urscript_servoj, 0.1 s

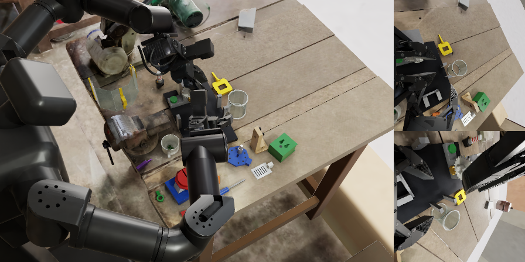R joints -76 -37 91 -101 -68 31 -16, 559 33 68, 58 53 -62, 78 -59 23, 87. L joints -95 39 -88 -97 128 53 58, 551 97 161, 51 -8 -85, -44 -88 -18, 33. Camera 103 -640 1211, 27 47 -84, 87 -49 0
servoj([-1.3193, -0.6464, 1.5845, -1.7631, -1.1951, 0.5328, -0.2711]) # right
rq_move(38) # right
servoj([-1.6624, 0.6808, -1.5376, -1.6970, 2.2323, 0.9246, 1.0100]) # left
rq_move(172) # left

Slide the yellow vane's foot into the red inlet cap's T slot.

servoj([-1.5988, 0.6688, -1.5197, -1.6294, 2.2119, 0.8556, 1.0295]) # left
rq_move(173) # left
